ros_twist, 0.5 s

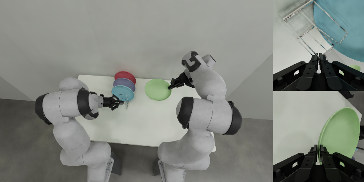R 471 -248 241, -14 62 -77, -16 75 64, 6. L 410 122 106, 22 -87 -45, 78 -12 61, 3. Camera -115 -35 1181, 51 3 -86, 3 -100 -2

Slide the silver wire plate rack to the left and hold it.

right_twist: {linear: {x: -0.002, y: 0.008, z: -0.270}, angular: {x: -0.04, y: -0.07, z: -0.01}}
right_gripper: {position: 0.000}
left_twist: {linear: {x: -0.006, y: 0.000, z: -0.012}, angular: {x: 0.00, y: 0.00, z: 0.00}}
left_gripper: {position: 0.000}
